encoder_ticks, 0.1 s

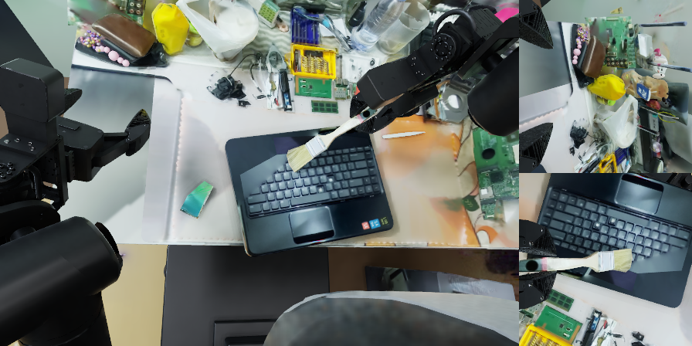R joints -78 -42 89 -119 3 47 79, 396 -98 135, -5 9 -99, 88 47 0, 19. L joints 20 10 29 -153 -13 74 -55, 373 341 178, 78 -21 -59, -25 -97 2, 92. Camera 141 212 707, 23 -19 -95, 1 -98 20
1163,1567,3057,697,2084,2586,2944,19,2274,2161,2382,306,1906,2894,1428,92

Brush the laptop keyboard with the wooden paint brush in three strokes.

1160,1507,3054,705,2082,2523,2947,12,2274,2161,2382,306,1906,2894,1428,92
